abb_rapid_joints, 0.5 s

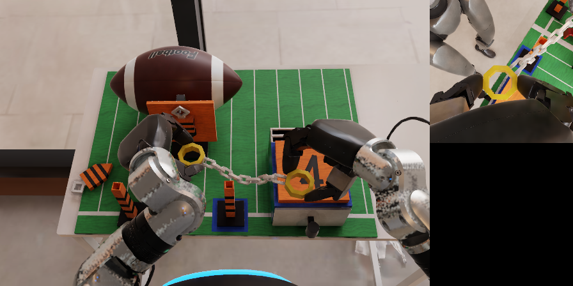R joints -25 -53 15 -26 -11 33 42, 278 -106 182, -26 49 -83, 87 49 1, 39, tips -14 60 129, -15 108 127, -48 44 59. L joints -45 13 -40 -8 82 92 -65, 339 55 172, 15 -56 -81, 95 30 -3, 39, tips 11 63 125, 12 111 132, 47 44 55. Camera 3 -6 757, 52 3 -85, -3 -100 -5
T_ROB_R: MoveAbsJ [-25.5,-52.7,15.4,-25.9,-10.9,32.9,41.9], vmax, fine, tool0;
T_ROB_R: g_MoveTo 38.8;
T_ROB_R: Set_thumb [-13.7,60.2,129.4];
T_ROB_R: Set_index [-14.8,107.6,126.7];
T_ROB_R: Set_middle [-48.2,43.9,58.9];
T_ROB_L: MoveAbsJ [-45.2,13.1,-40.1,-8.3,82.3,92.1,-65.0], vmax, fine, tool0;
T_ROB_L: g_MoveTo 38.6;
T_ROB_L: Set_thumb [10.6,62.9,124.7];
T_ROB_L: Set_index [11.6,110.7,132.0];
T_ROB_L: Set_middle [47.4,44.3,54.9];

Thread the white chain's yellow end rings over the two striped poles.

T_ROB_R: MoveAbsJ [-41.4,-42.0,28.9,-12.2,-13.3,25.9,43.7], vmax, fine, tool0;
T_ROB_R: g_MoveTo 0.0;
T_ROB_R: Set_index [-14.9,107.7,126.7];
T_ROB_L: MoveAbsJ [-36.4,23.7,-31.4,-16.1,97.4,90.8,-80.2], vmax, fine, tool0;
T_ROB_L: g_MoveTo 0.0;
T_ROB_L: Set_index [11.6,110.9,132.0];
